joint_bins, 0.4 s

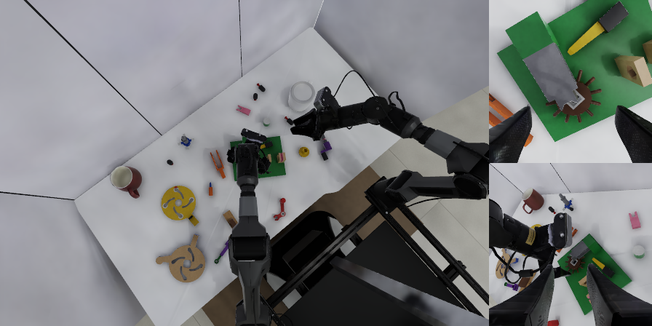R joints 7 81 -52 65 41 -53, 348 -149 255, 52 64 -56, 41 -77 -50, 32. L joints -38 132 -108 -1 64 22, 382 5 75, 5 -9 -99, -86 -51 0, 84. Camera 240 140 1022, 15 -12 -98, -63 -78 0

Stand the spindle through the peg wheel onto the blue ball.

128 128 128 128 128 128 83 144 120 116 126 116 118 195
